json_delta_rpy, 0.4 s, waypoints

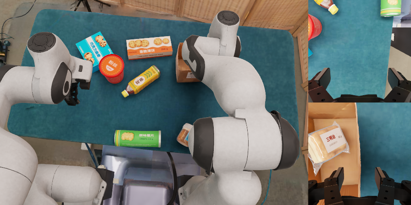R 526 -245 183, -2 -1 -100, -100 -9 2, 47. L 327 253 307, -2 -1 -100, -100 -2 2, 85. Camera 19 -43 1194, 30 2 -95, 8 -100 1

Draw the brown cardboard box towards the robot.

{"right": {"position": {"x": -2.4, "y": 3.9, "z": -4.6}, "rotation": {"roll": 0.9, "pitch": -1.1, "yaw": -1.6}}}
